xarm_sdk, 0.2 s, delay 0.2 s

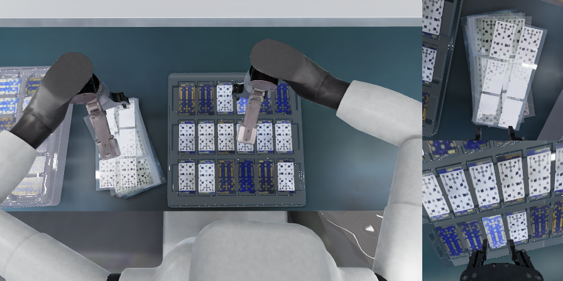R 436 -40 89, 3 8 -100, 19 98 8, 37. L 409 313 98, 3 -4 -100, -30 95 -4, 49. Camera 131 55 1137, 18 0 -98, 0 -100 0
right.set_servo_cartesian([435.8, -39.9, 89.2, 175.3, 0.7, 169.0])
right.set_gripper_position(446)
left.set_servo_cartesian([409.0, 312.8, 97.7, -177.5, 1.1, -162.7])
left.set_gripper_position(590)

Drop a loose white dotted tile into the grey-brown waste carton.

right.set_servo_cartesian([434.5, -42.3, 86.4, 178.0, 0.9, 175.1])
right.set_gripper_position(424)
left.set_servo_cartesian([392.1, 313.3, 92.1, -178.5, 0.6, -170.0])
left.set_gripper_position(588)
